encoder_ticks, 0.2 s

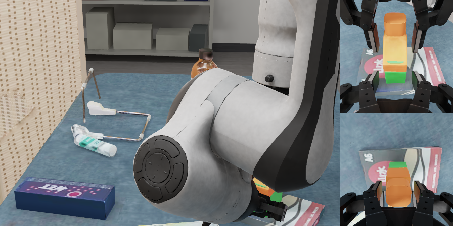R joints 25 -4 24 -165 15 166 106, 254 22 76, 4 9 -100, -90 43 0, 49. L joints -14 18 7 -152 -66 119 124, 272 62 38, -35 -74 -58, -90 43 1, 50. Camera 307 754 481, 14 -91 -38, -99 -15 0
2336,1997,2318,169,2218,3940,3249,49,1889,2250,2126,324,1296,3406,3457,50

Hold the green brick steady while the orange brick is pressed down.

2336,1997,2318,169,2218,3939,3249,56,1889,2248,2126,323,1297,3405,3455,55
